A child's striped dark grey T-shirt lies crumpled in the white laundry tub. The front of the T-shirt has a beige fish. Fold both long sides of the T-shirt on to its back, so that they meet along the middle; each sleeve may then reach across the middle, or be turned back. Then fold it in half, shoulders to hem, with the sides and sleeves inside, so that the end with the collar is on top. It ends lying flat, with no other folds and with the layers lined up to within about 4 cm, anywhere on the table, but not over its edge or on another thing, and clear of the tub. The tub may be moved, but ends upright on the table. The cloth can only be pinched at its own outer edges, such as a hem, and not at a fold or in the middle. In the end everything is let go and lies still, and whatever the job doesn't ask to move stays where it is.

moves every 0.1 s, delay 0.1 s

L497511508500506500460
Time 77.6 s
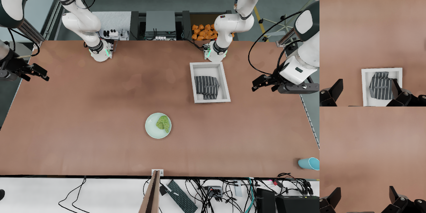C570 R357646337501600496400501500089e365596457 L621647325499600495400499501089e628598446

L495522517500512499460
L492532525500517499460
L490536532500519499471
L490536537499520499487
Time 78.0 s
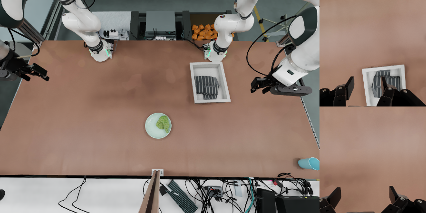C570 R357646337501600496400501500089e365596457 L620654328499600497401499511050e628597448

L490534539498521499494
L490534539498521500500
L490534539498521500500
L490534538498521500500
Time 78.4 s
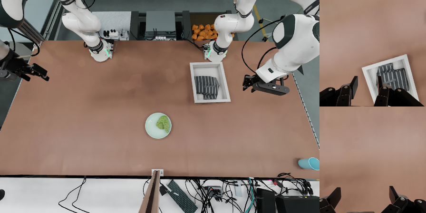C570 R357646337501600496400501500089e365596457 L617665336499600498405500530040e627596456

L490535537498521500500
L489534537498521500500
L489534536498521500500
L489534536498521500500
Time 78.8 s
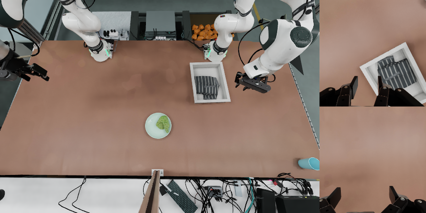C570 R357646337501600496400501500089e365596457 L615676345500600499413500549040e627595464

L489533536498521500500
L490533536498521501500
L490533535498521501500
L490533535497521501500
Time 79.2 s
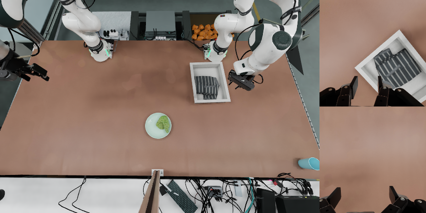C570 R357646337501600496400501500089e365596457 L612688354500600500424500565040e628595470

L490532534497521501500
L489532535498521501500
L490532535498521501500
L490531534498521501500
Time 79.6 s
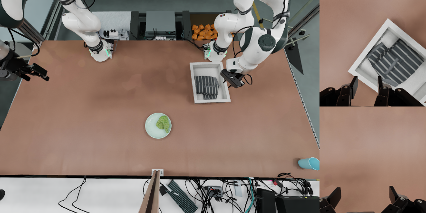C570 R357646337501600496400501500089e365596457 L609699363501600501439500579040e628595475

L490532533498521502500
L490531533498521502500
L491531533498521502500
L491531533498521502500
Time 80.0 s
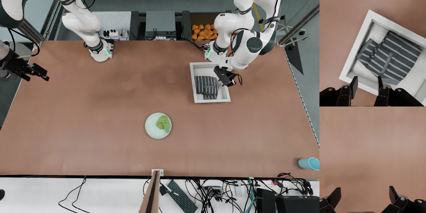C570 R357646337501600496400501500089e365596457 L607711371501600502456499590040e629595478

L491529531497519502500
L493520523497515502500
L494516520497513502500
L495512517498512502500
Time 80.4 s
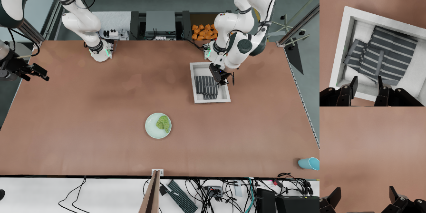C570 R357646337501600496400501500089e365596457 L604721379501600502472498596040e630596479

L496510515498511502500
L496508514498509502500
L497506511497508502500
L497504510497507502500
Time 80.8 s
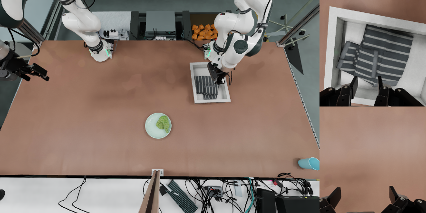C570 R357646337501600496400501500089e365596457 L603725383501600502481498598040e630596479

L497503509497507502500
L498502509498506502500
L498502508498506502500
L498502507498506502500
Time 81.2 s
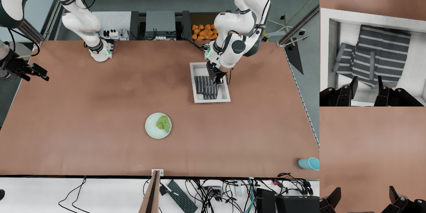C570 R357646337501600496400501500089e365596457 L603728385501600502486498599040e630596479

L498500505497504502500
L498498504497503502500
L499497503497502502500
L499496502498502501500
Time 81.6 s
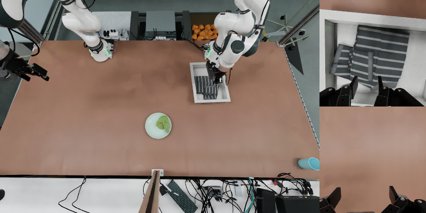C570 R357646337501600496400501500089e365596457 L602729386501600502488498599040e631596479

L499495502498502501500
L499495502498502501500
L500495502498502501500
L501496502
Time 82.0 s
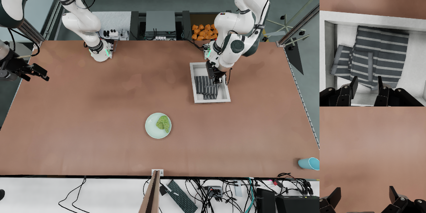C570 R357646337501600496400501500089e365596457 L602729387501600502489499599040e631596480

L501497502
hold
hold
hold
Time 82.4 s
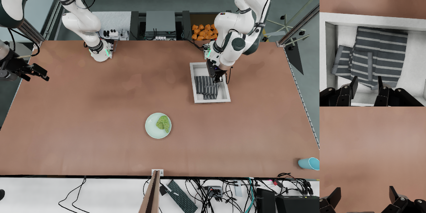C570 R357646337501600496400501500089e365596457 L602728387500600500490500600040e632596483

L500502498
L500502498
L500502498
L500502499
L500502499
L500502499
L500502499
L500517499
L499532499
L499543499
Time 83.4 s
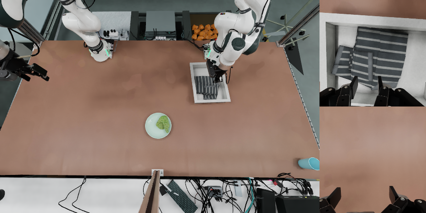C570 R357646337501600496400501500089e365596457 L602729387500600499490501600040e632596481

L499549500
L499547500502499499500
L499537499
L499531499
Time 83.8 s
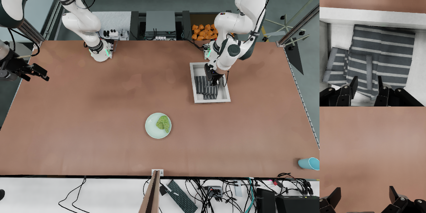C570 R357646337501600496400501500089e365596457 L602741387499600499490501600040e628595470

L500525499
L500519498
L500516498
L500514498
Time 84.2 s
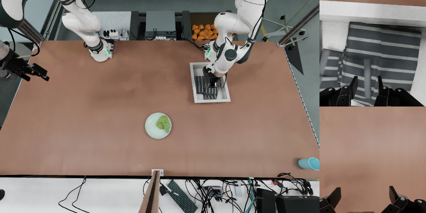C570 R357646337501600496400501500089e365596457 L601749388499600500491500600040e626595461

L500511498
L501510498
L501510498
L501509497
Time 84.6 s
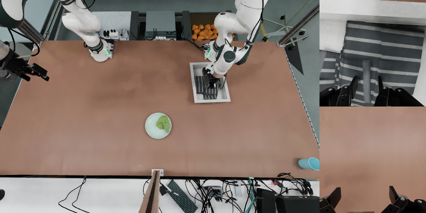C570 R357646337501600496400501500089e365596457 L601752388499600500491500600040e625596457

L501509497
L501509497
L501508497500497499500
L501506497500497499460
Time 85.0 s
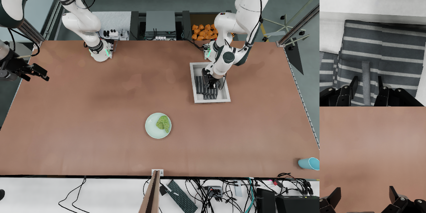C570 R357646337501600496400501500089e365596457 L601754388499600500492500600040e624596455

L501505497500497499460
L501504498500497499462
L502506502502497499479
L502505501501498499489
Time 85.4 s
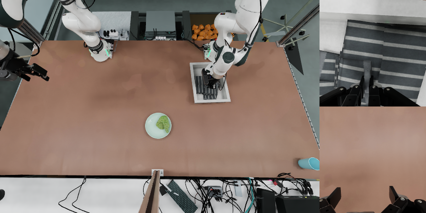C570 R357646337501600496400501500089e365596457 L601754387499600499491501600012e624596454

L502504501501498499489
L501504501501499500489
L501503502
L501503502
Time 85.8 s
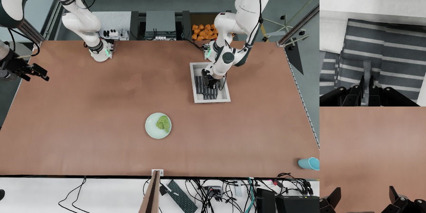C570 R357646337501600496400501500089e365596457 L601754387500600499489501599012e624596453

L501503502
L501503502
L501503502
L500503502
L500503502
L500503502
L500503502
L500503502
L500503502
L500503502
L500503502
L500503502
L500503502
L500503502
L500503502
R504501502500498499500 L499488502
R508501504500496497500 L499473502
R510501504500495497500 L498467502
R517502508499491494474 L496454502
R524503512499487492474 L494443502
